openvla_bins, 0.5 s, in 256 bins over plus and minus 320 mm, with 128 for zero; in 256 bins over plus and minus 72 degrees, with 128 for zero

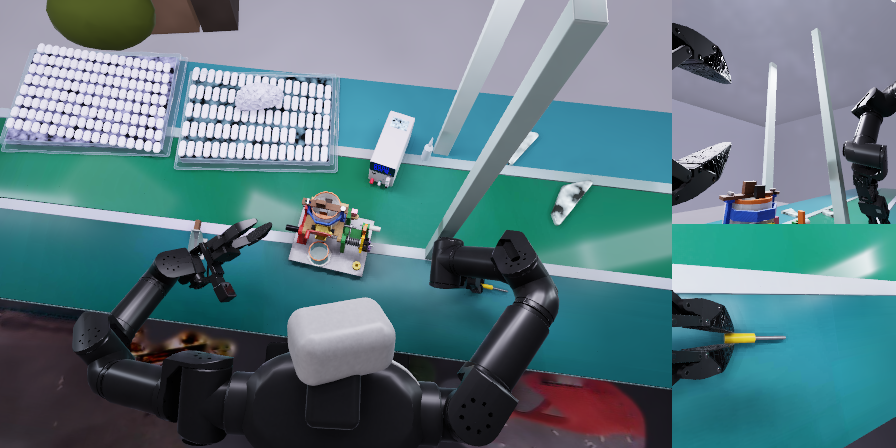R 462 194 1382, 50 37 78, -25 93 -27, 13. L -189 -5 1140, 82 -52 -23, 33 11 94, 75. Camera 1389, 0 -34 -94

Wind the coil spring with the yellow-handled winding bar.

128 124 117 128 128 128 0 128 128 128 128 128 128 209
